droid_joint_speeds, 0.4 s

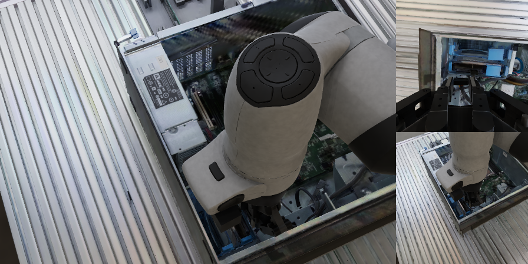R joints 9 -5 -3 -136 5 132 -34, 487 61 217, 1 7 -100, -14 -99 -7, 23. Camera 673 184 891, -26 -36 -90, -80 59 0

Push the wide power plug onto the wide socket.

[0.00, 0.09, 0.04, 0.06, -0.18, 0.01, 0.28, 1.00]
